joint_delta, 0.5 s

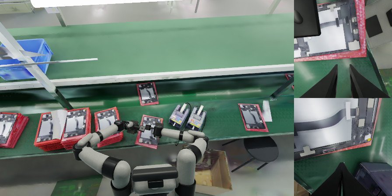R joints -40 34 -71 -111 13 78 -3, 416 -101 79, 40 -12 -91, 87 -26 42, 0. L joints -62 52 -79 -105 5 10 -50, 390 82 139, -5 -36 -93, -91 40 -11, 19. Camera -91 28 1303, 56 -4 -83, -9 -100 -2

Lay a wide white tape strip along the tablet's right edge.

R518469487540480480502500 L513616520393888776604509
